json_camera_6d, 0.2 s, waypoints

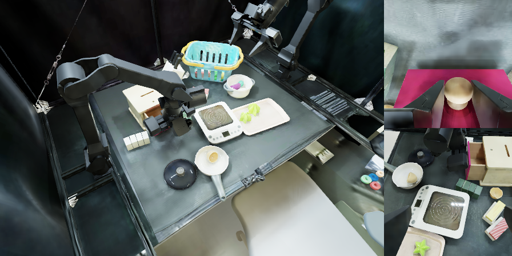R 167 -270 721, -59 77 22, -61 -61 51, 86. L -92 -13 817, -20 37 91, -82 45 -36, 21. Camera 683, 0 -63 -78
{"right": {"position": [0.167, -0.270, 0.721], "rotation": [-0.529, -0.165, -0.832, -0.607, -0.612, 0.507], "gripper": 0.086}, "left": {"position": [-0.092, -0.013, 0.817], "rotation": [0.541, 0.814, -0.211, -0.817, 0.450, -0.360], "gripper": 0.021}}

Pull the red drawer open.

{"right": {"position": [0.167, -0.271, 0.721], "rotation": [-0.529, -0.165, -0.832, -0.607, -0.612, 0.507], "gripper": 0.086}, "left": {"position": [-0.076, 0.004, 0.802], "rotation": [0.544, 0.809, -0.222, -0.816, 0.448, -0.365], "gripper": 0.013}}
